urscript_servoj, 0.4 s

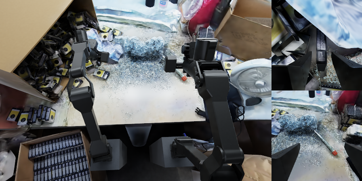R joints -1 69 74 -44 0 1, 351 -188 278, 78 -2 -63, -3 -100 -1, 85. L joints 11 132 109 -38 12 20, 557 247 56, 51 -12 -85, -23 -97 0, 36. Camera -15 33 770, 42 -2 -91, -4 -100 1
servoj([-0.0125, 1.2061, 1.2882, -0.7652, 0.0062, 0.0126]) # right
rq_move(2) # right
servoj([0.1851, 2.2961, 1.9038, -0.6637, 0.2134, 0.3555]) # left
rq_move(147) # left

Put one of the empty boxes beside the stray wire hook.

servoj([0.1817, 2.3075, 1.9014, -0.6482, 0.2074, 0.3447]) # left
rq_move(149) # left
